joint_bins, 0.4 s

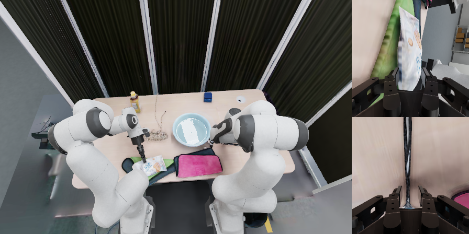R joints -17 8 10 -157 -6 165 53, 396 -292 53, 1 -1 -100, -98 17 -1, 29. L joints 47 28 -40 -138 3 108 24, 270 221 67, -75 -27 -60, -56 -22 80, 40. Camera -169 27 1186, 56 -1 -83, -2 -100 -1

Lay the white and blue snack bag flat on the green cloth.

131 135 124 130 123 134 131 86 127 126 129 130 128 130 129 120
